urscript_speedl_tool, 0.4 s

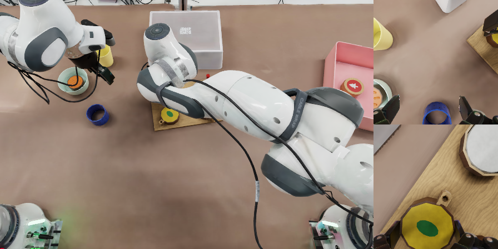R -83 843 470, -1 100 0, 74 1 -68, 76. L -306 716 471, 7 99 9, 82 0 -57, 84. Camera 867, 0 93 37, 100 0 0

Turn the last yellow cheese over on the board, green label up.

speedl(in_tool([0.000, 0.000, -0.003, 0.00, 0.00, 0.00]), a=5) # right
rq_move(27) # right
speedl(in_tool([0.000, -0.001, 0.000, 0.00, 0.00, 0.00]), a=5) # left
rq_move(1) # left
